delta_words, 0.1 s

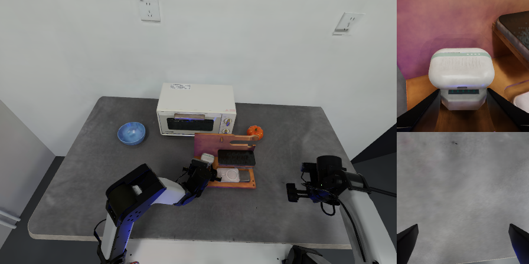R 402 674 265, 11 97 23, 99 -9 -9, 87. L 58 774 447, 29 45 85, 95 -1 -32, 44. Camera 812, 2 77 64, 100 -3 0

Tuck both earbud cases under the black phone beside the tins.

R right 0 open 1 L right 22 down 5 away 5 tipnear 1 cw 1 close 44
